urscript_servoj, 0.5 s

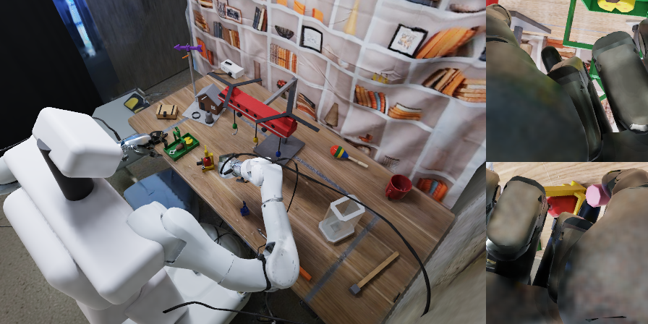R joints -15 -57 -48 -124 -107 54 -27, 428 1 153, 65 33 -69, 46 -89 0, 11, tips -38 -151 239, -39 -170 239, -18 -139 143, 9 -133 147, 29 -139 138. L joints 120 30 -26 -112 27 -32 16, 295 325 100, 46 -64 -62, 89 38 27, 37, tips -15 151 233, -15 196 232, 1 151 133, 23 148 131, 42 154 122. Camera -56 -562 1185, 42 43 -80, 72 -70 0
servoj([-0.2626, -1.0034, -0.8464, -2.1717, -1.8594, 0.9417, -0.4767]) # right
rq_move(226) # right
set_thumb([-0.038, -0.151, 0.239]) # right
set_index([-0.039, -0.170, 0.239]) # right
set_middle([-0.018, -0.139, 0.143]) # right
set_ring([0.009, -0.133, 0.147]) # right
set_little([0.029, -0.139, 0.138]) # right
servoj([2.0902, 0.5200, -0.4455, -1.9495, 0.4696, -0.5570, 0.2784]) # left
rq_move(156) # left
set_thumb([-0.015, 0.151, 0.233]) # left
set_index([-0.015, 0.196, 0.232]) # left
set_middle([0.001, 0.151, 0.133]) # left
set_ring([0.023, 0.148, 0.131]) # left
set_little([0.042, 0.154, 0.122]) # left

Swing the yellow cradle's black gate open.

servoj([-0.2405, -1.1909, -0.7897, -2.1623, -1.8931, 0.8816, -0.6965]) # right
rq_move(255) # right
servoj([2.1015, 0.5361, -0.4197, -2.1292, 0.6855, -0.4079, 0.2193]) # left
rq_move(148) # left
set_thumb([-0.015, 0.152, 0.233]) # left
